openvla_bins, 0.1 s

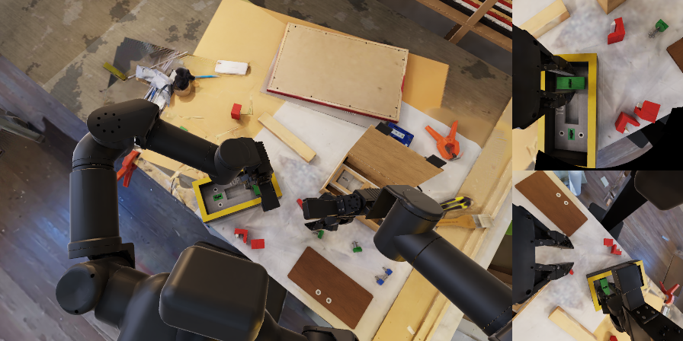R 156 132 815, -37 29 88, -9 -96 28, 35. L 1 44 946, -2 29 96, -94 31 -11, 43. Camera 957, 1 -29 -96

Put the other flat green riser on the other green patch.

128 128 128 128 128 128 84 128 125 118 128 128 128 103
